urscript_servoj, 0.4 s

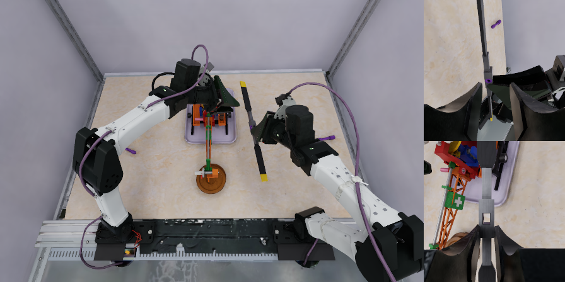R joints 19 61 42 -9 -10 25, 305 -153 184, 75 45 -48, 22 -86 -45, 19. L joints -34 107 92 -17 30 -55, 367 -70 241, 33 -83 -45, -11 -50 86, 36. Camera -114 -18 855, 49 2 -87, 0 -100 -2
servoj([0.3279, 1.0607, 0.7276, -0.1640, -0.1727, 0.4410]) # right
rq_move(200) # right
servoj([-0.5884, 1.8618, 1.6033, -0.2904, 0.5229, -0.9651]) # left
rq_move(150) # left

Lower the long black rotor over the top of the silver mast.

servoj([0.3542, 1.0495, 0.7716, -0.1480, -0.2381, 0.4171]) # right
rq_move(255) # right
